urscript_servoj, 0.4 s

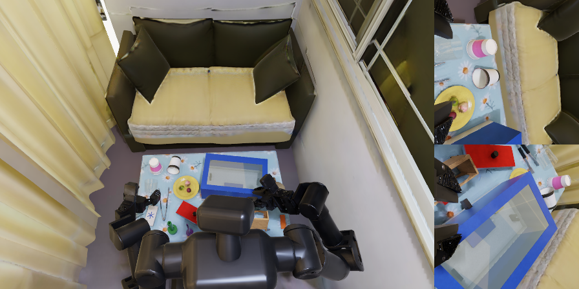R joints 3 -42 -13 -152 -79 89 -13, 320 -147 230, 45 48 -75, 70 -71 -4, 30. L joints 17 9 29 -154 -14 73 -56, 376 338 244, 80 -20 -57, -25 -97 0, 82. Camera -143 45 1392, 54 -3 -84, -5 -100 1
servoj([0.0525, -0.7245, -0.2201, -2.6503, -1.3715, 1.5577, -0.2213]) # right
rq_move(162) # right
servoj([0.3038, 0.1576, 0.4975, -2.6795, -0.2447, 1.2694, -0.9713]) # left
rq_move(0) # left

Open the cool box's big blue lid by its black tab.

servoj([-0.0104, -0.7960, -0.0725, -2.5360, -1.7655, 1.4562, -0.7326]) # right
rq_move(164) # right
